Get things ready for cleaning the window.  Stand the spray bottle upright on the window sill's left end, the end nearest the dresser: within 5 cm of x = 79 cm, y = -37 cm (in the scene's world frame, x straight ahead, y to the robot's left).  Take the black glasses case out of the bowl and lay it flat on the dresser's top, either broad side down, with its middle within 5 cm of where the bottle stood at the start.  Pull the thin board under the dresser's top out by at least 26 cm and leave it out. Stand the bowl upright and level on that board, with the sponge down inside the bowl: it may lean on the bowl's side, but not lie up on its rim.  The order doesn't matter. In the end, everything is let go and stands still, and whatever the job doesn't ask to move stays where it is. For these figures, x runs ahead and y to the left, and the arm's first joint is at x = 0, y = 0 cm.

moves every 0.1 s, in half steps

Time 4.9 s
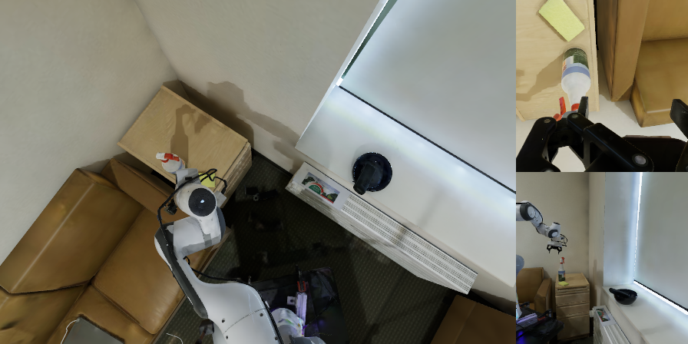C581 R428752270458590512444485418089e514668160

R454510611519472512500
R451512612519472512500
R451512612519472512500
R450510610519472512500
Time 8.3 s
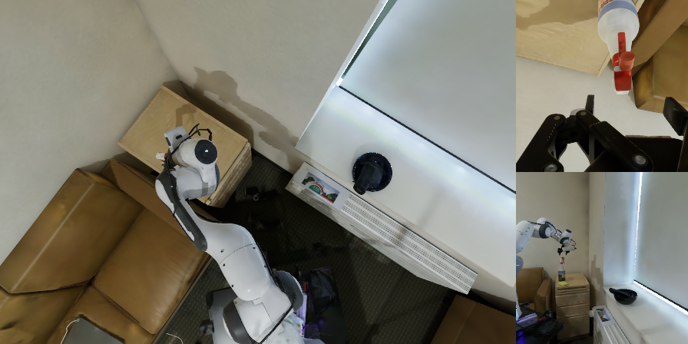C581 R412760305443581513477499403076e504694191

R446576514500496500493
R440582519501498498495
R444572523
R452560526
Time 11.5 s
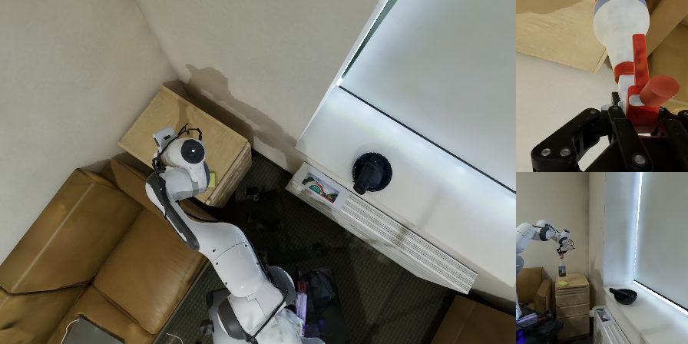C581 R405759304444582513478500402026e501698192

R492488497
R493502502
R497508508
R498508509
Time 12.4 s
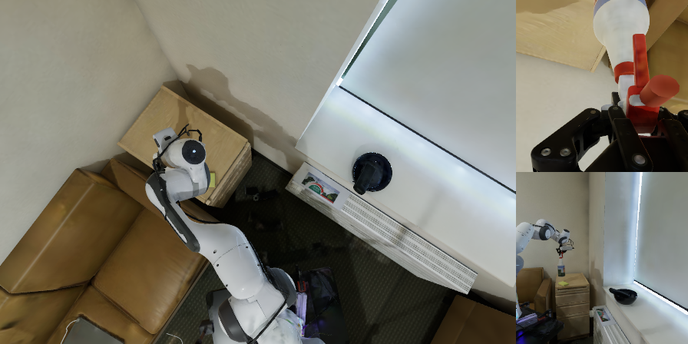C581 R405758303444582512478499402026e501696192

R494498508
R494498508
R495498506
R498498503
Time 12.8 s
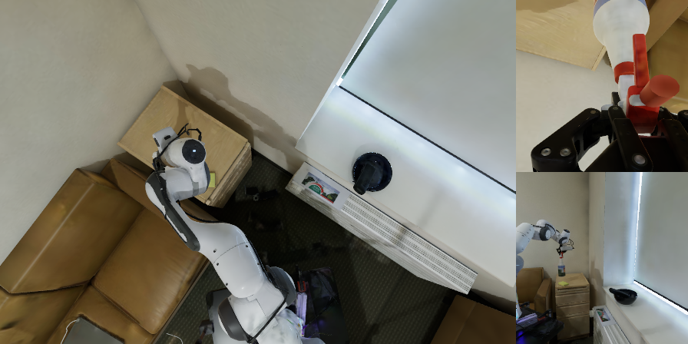C581 R404758304443581512478500402026e501697192

hold
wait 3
R523500500498506499490
R547500501498510499490
R577500502500518497490
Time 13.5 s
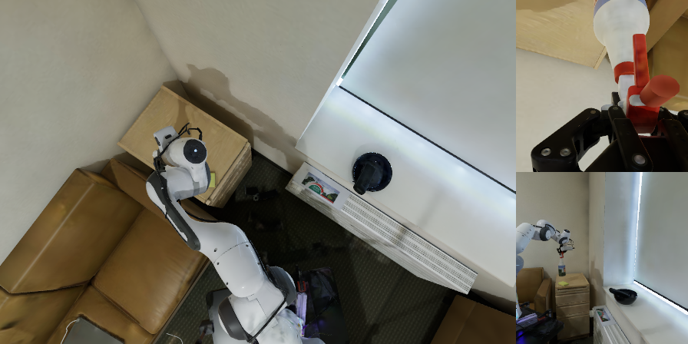C581 R404758305442581513477500403026e501697192

R604502497498522496490
R621500488498522496490
R627496480496522495490
R629496474496522495490
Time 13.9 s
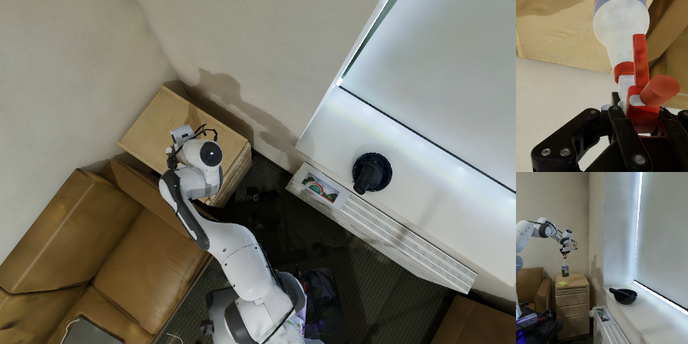C581 R418758310443580520466500406026e507691190

R627496470496522495490
R626498468496522495490
R624500467496522495490
R624500467498522496490
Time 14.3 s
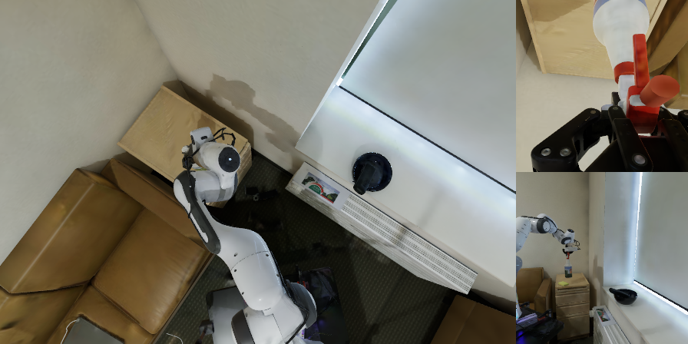C581 R433758310446580526456499410026e512684185

R623500469498522496490
R623498469499522494490
R623498469499522494490
R623496469498522496490
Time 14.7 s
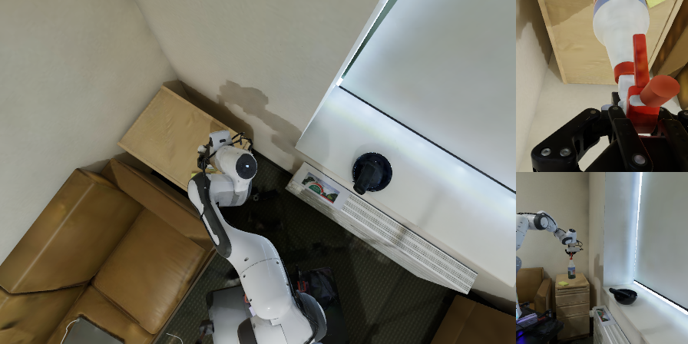C581 R447758311449580531448500415026e516680181

R621496468498522496490
R620496469498522496490
R620496469498522496490
R619496471497524498490
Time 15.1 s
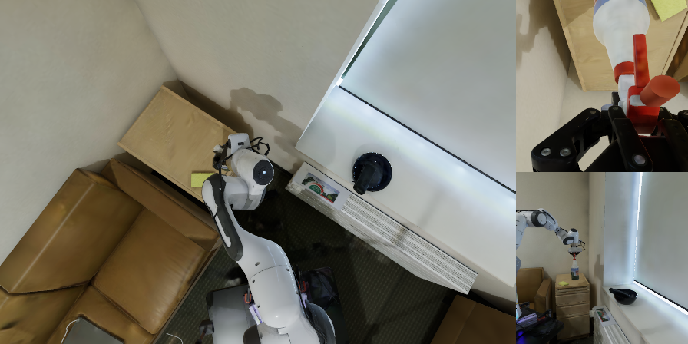C581 R464758312454581537438500422026e520676177

R617496470497524498490
R617496470497524498490
R616494471497524498490
R615494470497524498490
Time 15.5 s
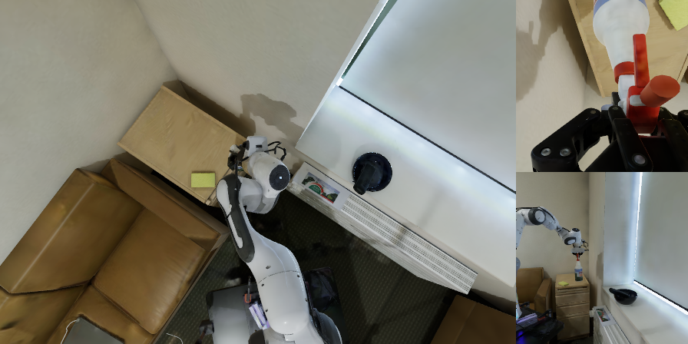C581 R479758312458581541430501428026e523673174

R613494471497526500490
R613494471497526500490
R613494471497526500490
R613494471496526499490
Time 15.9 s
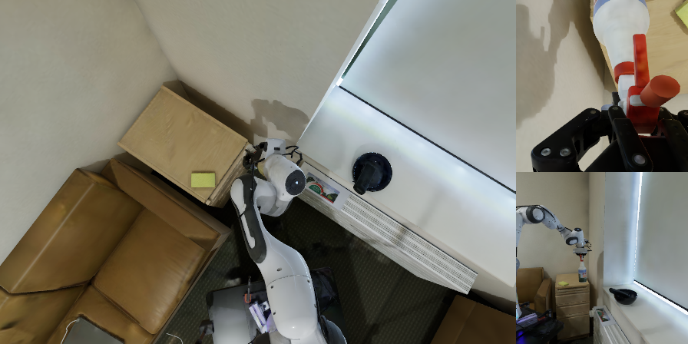C581 R494758313463581546423501436026e526672171

R613494471496526499490
R610494472497526500490
R610494472497528500490
R609494473497528500490
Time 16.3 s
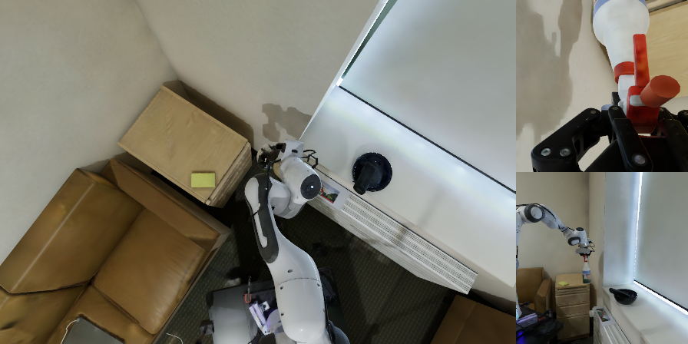C581 R510758314468581550417501445026e528671170

R606492474497526500490
R607492477497526500490
R608492482496526502490
R606494484496526502490
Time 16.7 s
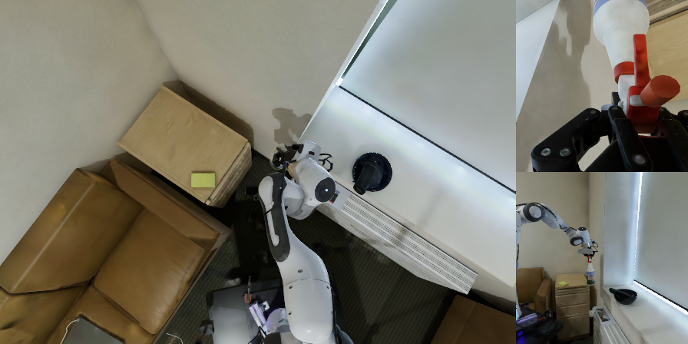C581 R524758314474581553411501454026e530671170

R606494491497526500490
R604494500497526500490
R602496508497524500490
R602498518497524500490
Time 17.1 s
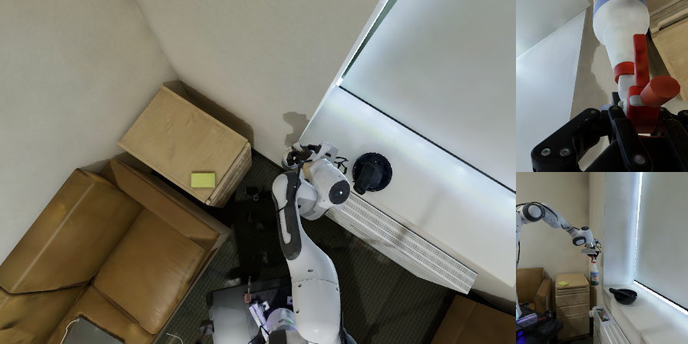C581 R538757315479581555407500464026e532671170

R602500528497524500490
R601502536496524499490
R601504543497522498490
R599504549497520498490
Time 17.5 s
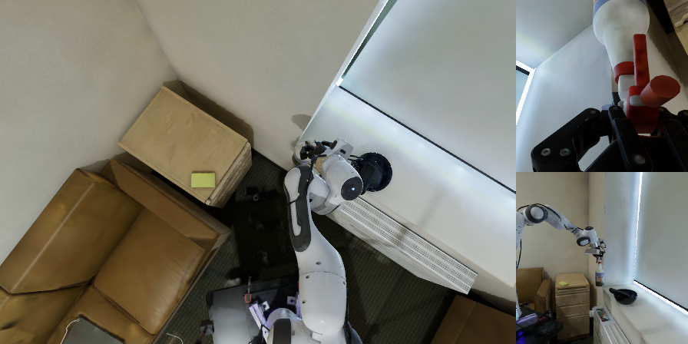C581 R552757321484580558403500474026e535674175

R596506552496520499490
R595506556494520498490
R593506560493518499490
R592506561493518499490
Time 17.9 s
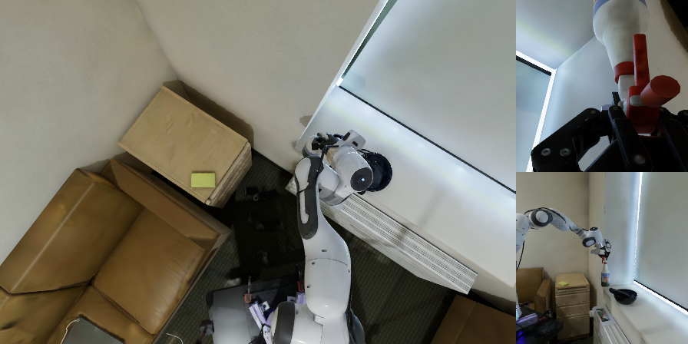C581 R563757329489580559402500482026e537679182

R590506567493518499490
R587506567494516498490
R579506564494516498490
R567506554494514498490
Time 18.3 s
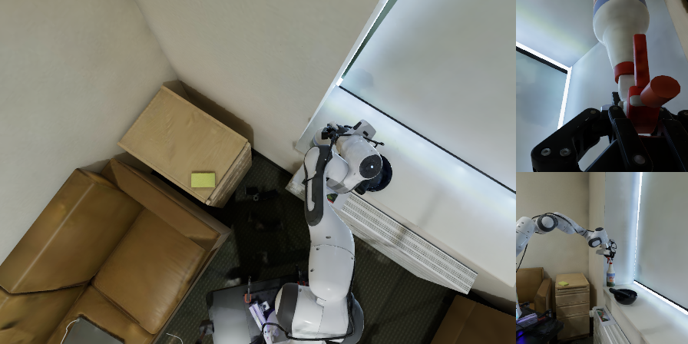C581 R573758338493580559401499488026e540687190

R557512544494512498490
R548518532494510498490
R544520524494508498490
R539518515494508498490
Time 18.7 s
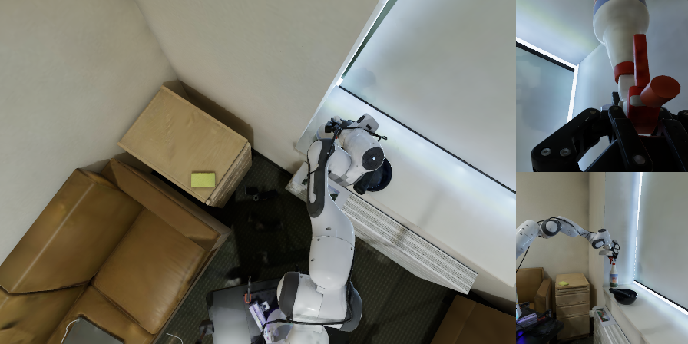C581 R577760344494580560400499491026e541693195

R535518507494506498490
R532516502494506498490
R528516496494506498490
R526514495494506498490
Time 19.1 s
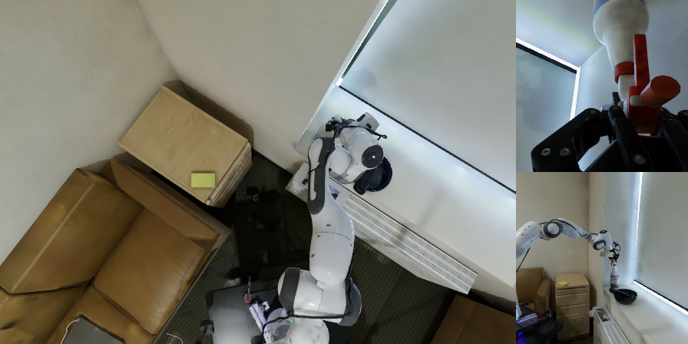C581 R578763346494580560400499492026e542696197

R526514492494506498490
R525514491494506498490
R525510491496506499490
R525506491496506499490
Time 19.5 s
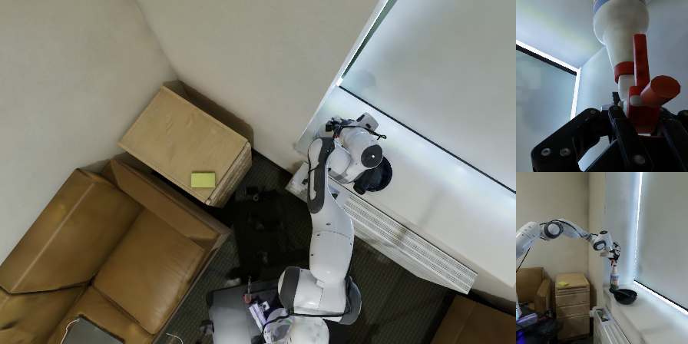C581 R578764346495580559400499492026e542697197

R525506491496506499540
R522506492496506499540
R522508492496506499540
R518520486493506499530
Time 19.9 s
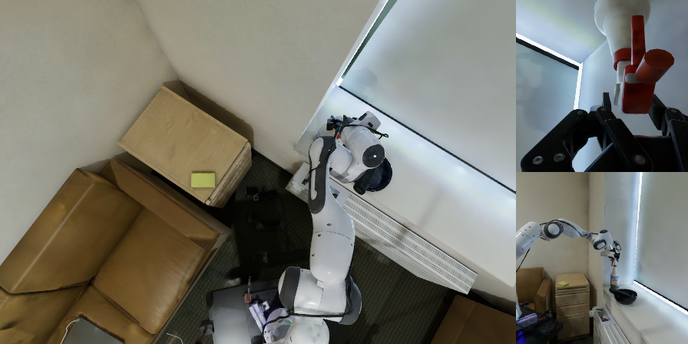C581 R579761347495579561400500493051e543697197

R516532482491504498520
R511532483491502498511
R504526485493500499500
R499516489
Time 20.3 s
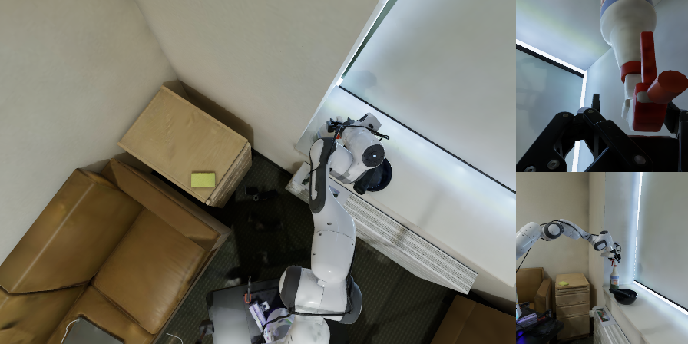C581 R581765346497581559400500494066e543698198

R498504493
R496498495
R497496498
R497496498
R497494498
R498494499
R500494497
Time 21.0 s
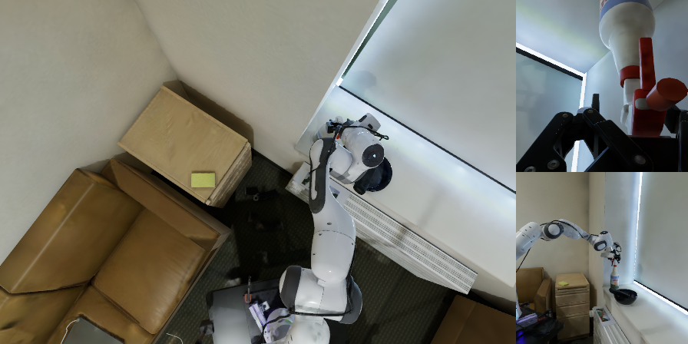C581 R581766345497582558400500494067e543698198

R500496497
hold
hold
hold
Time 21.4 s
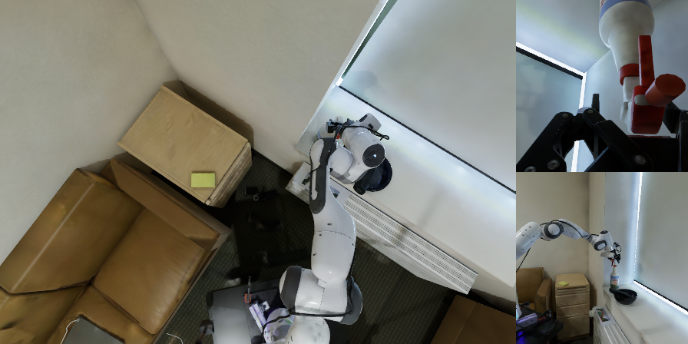C581 R581765345496581558400500494067e543697197

hold
R499482484
R502462471
R502430448
R505406428
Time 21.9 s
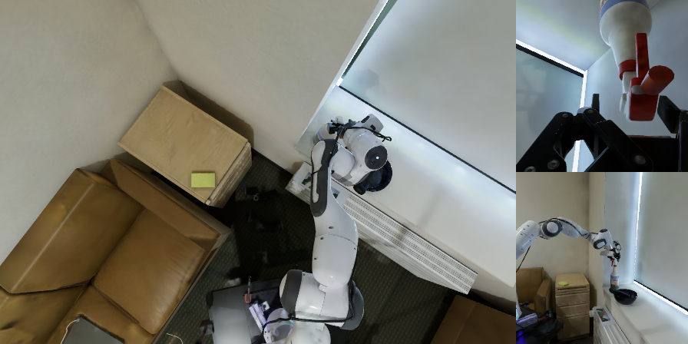C581 R582762343497581558400500494067e543694195

R515414413493506502500
R528430402488512503500
R535452403482516504500
R544478408479522504500
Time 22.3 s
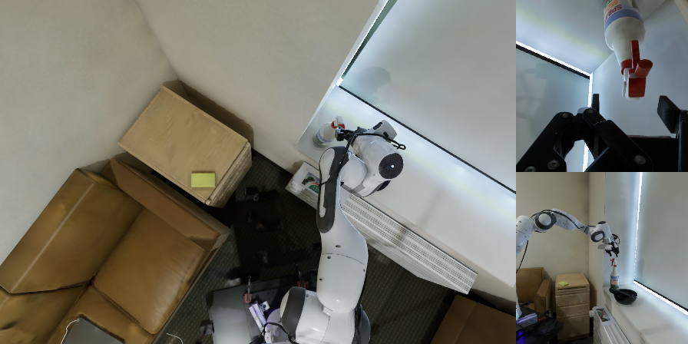C581 R586748330498584554400498499067e542683185

R547494413475526506500
R551506418475528506500
R553510422475530506500
R555518426475530506500
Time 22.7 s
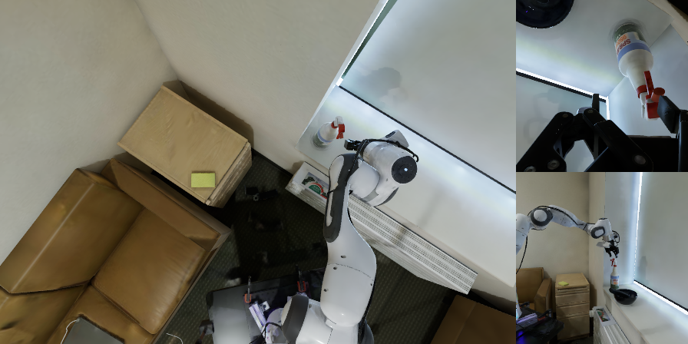C581 R594749317501591542401495512067e543679181

R552522429475532506500
R550536435475530506500
R547546440475530506500
R544552446476528504500
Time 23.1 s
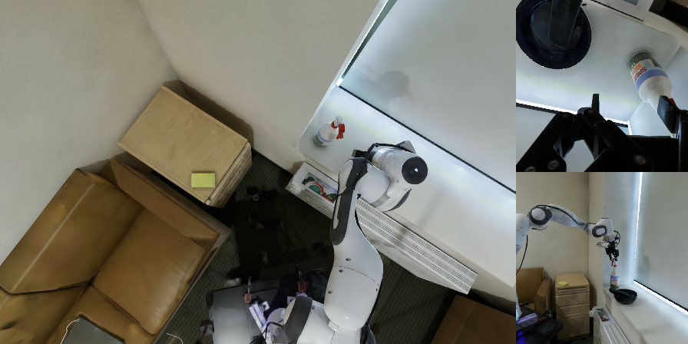C581 R601754305502596529404494526067e544679180

R542564456478528503505
R540574465478526503505
R536580473480524502500
R537586478480524502500
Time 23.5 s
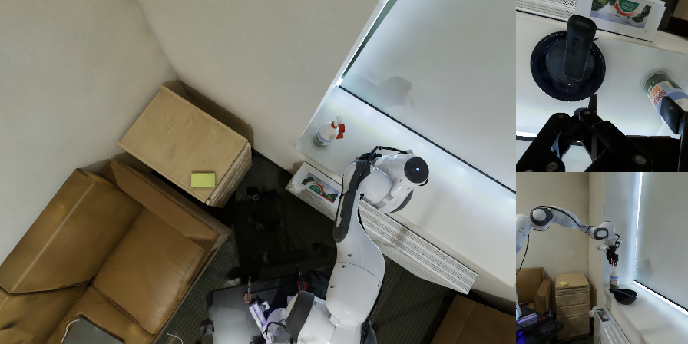C581 R606764296501599517408494538072e545681182

R539586479482524501500
R539580482482522501500
R531558493487516500500
R528546499488514499504
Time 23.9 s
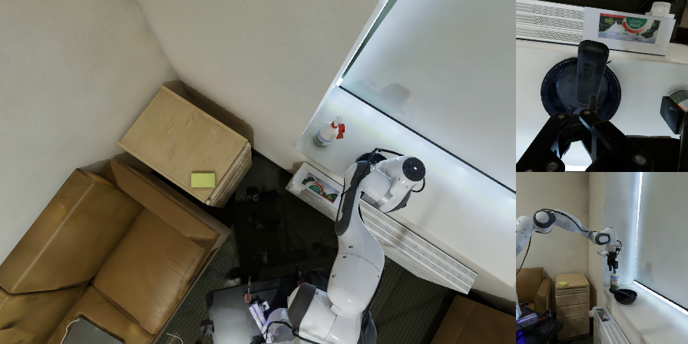C581 R609776291500600508412496547072e546684185

R526536505491512498500
R525532507492512497500
R525530510492510497500
R524526511494510498500
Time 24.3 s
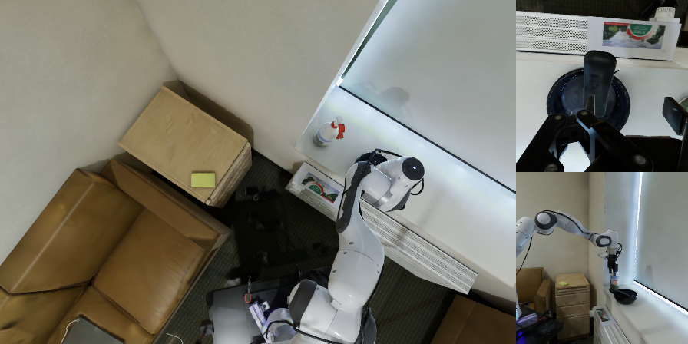C581 R611781288499600504414497552076e547686187

R523522513495508496500
R522520514495506496500
R521518516495506496500
R521518516495506496500
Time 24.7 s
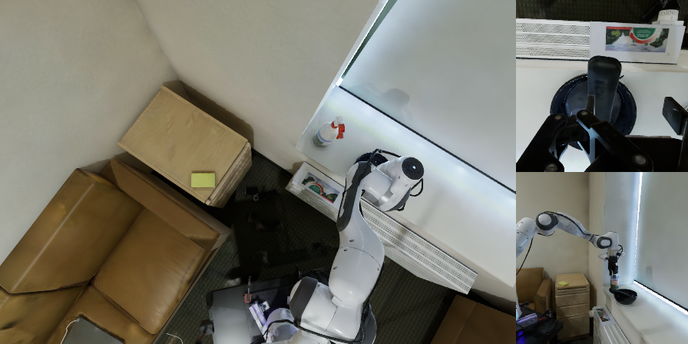C581 R612784287498600501416498554076e548687188

R521516516498506496500
R518512519498504496500
R517506521
R516502522
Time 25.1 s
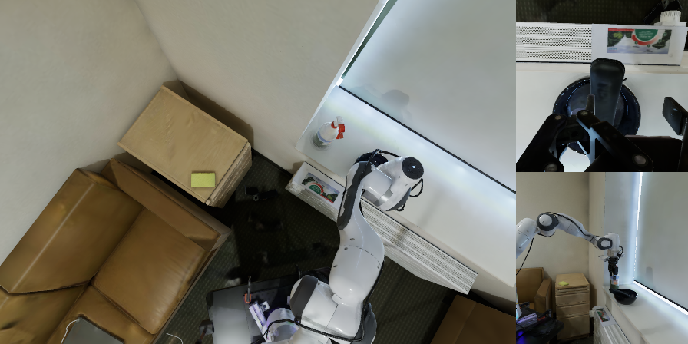C581 R613785286498600500416498555076e548688189

R513500523
R513500523
R513502523
R511502521
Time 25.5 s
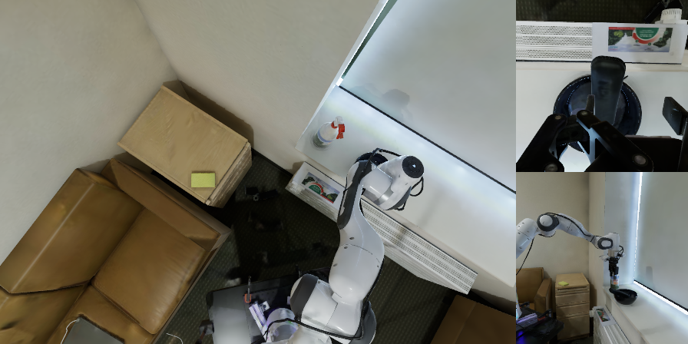C581 R613785287499600500417499555076e549689190

R509502517
R504500511
R501498506
R498496503
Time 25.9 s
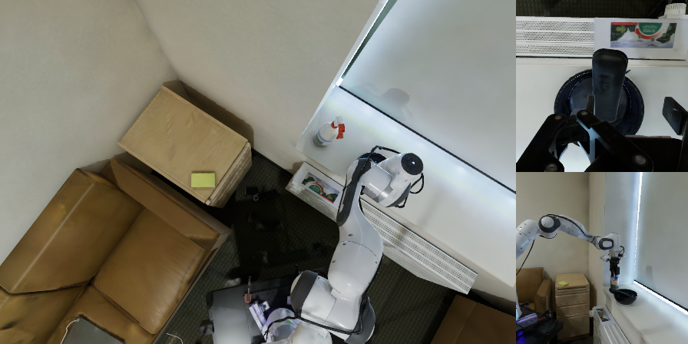C581 R615786289500600499417501556076e549691192

R496496499
R496498499
R495500496
R495500496
R495500496
R495500496
R495500496
R495500496
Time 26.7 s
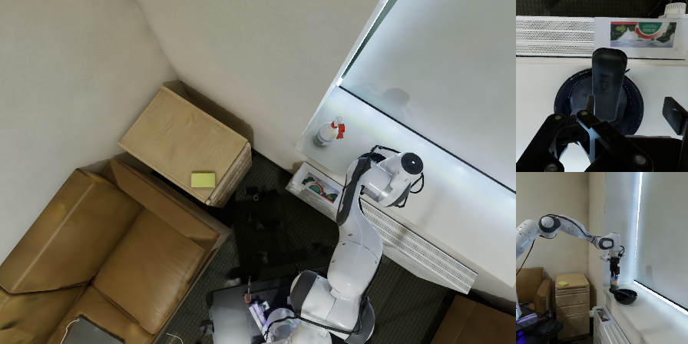C581 R615786289501600499417501556076e549691192

R505518486502502501500
R514536475502504501500
R518562473
R520582478
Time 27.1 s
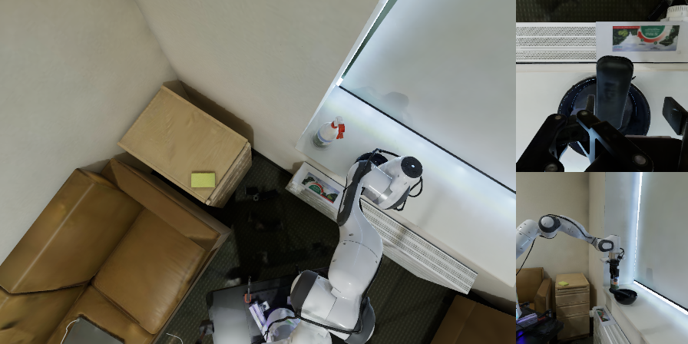C581 R616791285499600498418500558076e549692192

R519590485503502500500
R516594495
R512592504
R510576510504494498500
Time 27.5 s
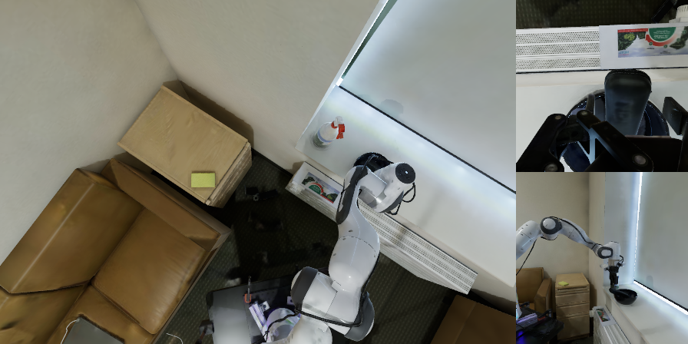C581 R617803282499600497420501560076e550694194

R507562513506494499500
R507542513506494499500
R507528513506494499500
R509518512506494499500
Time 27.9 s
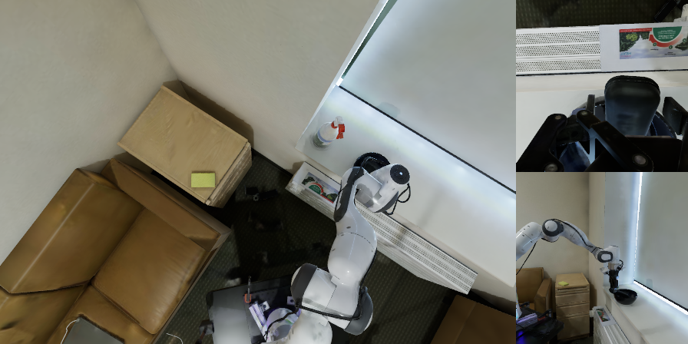C581 R617810283500600497420501560076e550697196

R507512513506494499500
R507508513506494499493
R507508513506494499493
R507508513506494499487
